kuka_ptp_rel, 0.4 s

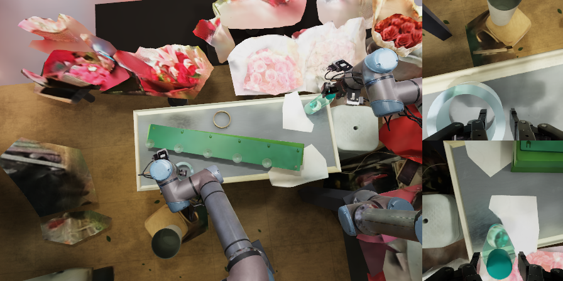R joints 76 -84 102 -107 -90 20, 532 -299 212, 1 0 -100, 54 84 0, 53. L joints 91 -69 112 -132 -90 35, 537 450 36, 0 0 -100, 54 84 0, 34. Camera 444 295 1176, 13 -6 -99, -43 -90 0

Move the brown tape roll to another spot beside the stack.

R: PTP_REL {A1 -0.09, A2 -0.33, A3 -1.05, A4 1.38, A5 0.00, A6 -0.09}
R: GRIP(54.0)
L: PTP_REL {A1 0.02, A2 -1.68, A3 -0.89, A4 2.59, A5 0.00, A6 0.02}
L: GRIP(33.8)
